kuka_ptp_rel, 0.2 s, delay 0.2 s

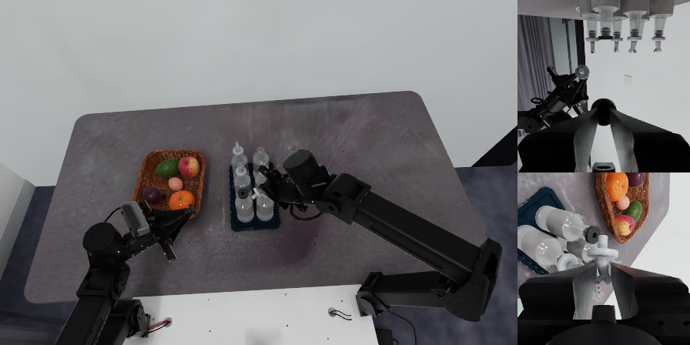R joints 43 72 63 -33 -3 77, 263 -49 242, 46 58 -67, 33 59 73, 15. L joints -5 36 17 15 53 5, 213 145 240, 49 -87 -5, 87 49 1, 13. Camera -93 -15 920, 51 -3 -86, -9 -100 -1

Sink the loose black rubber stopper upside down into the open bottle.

R: PTP_REL {A1 3.11, A2 2.08, A3 1.50, A4 0.19, A5 6.00, A6 -5.56}
R: GRIP(0.0)
L: PTP_REL {A1 0.07, A2 -0.11, A3 0.00, A4 -0.12, A5 0.00, A6 -0.14}
L: GRIP(0.0)
